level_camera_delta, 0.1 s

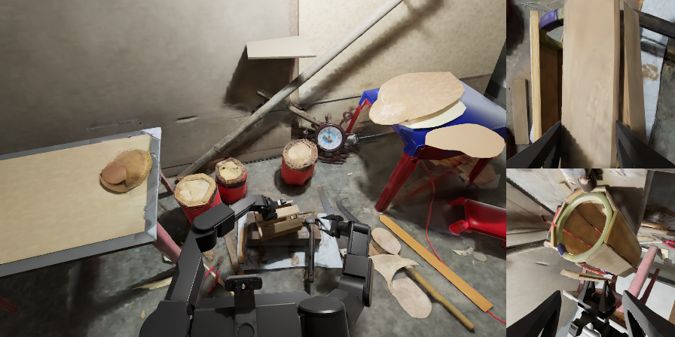R 312 1143 599, -76 47 46, -30 37 -88, 54. L 73 1135 654, 42 89 18, 23 8 -97, 46. Camera 1430, -2 76 65, 100 3 0

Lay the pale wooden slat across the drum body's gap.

R500500500500500500501 L502495506502500501493
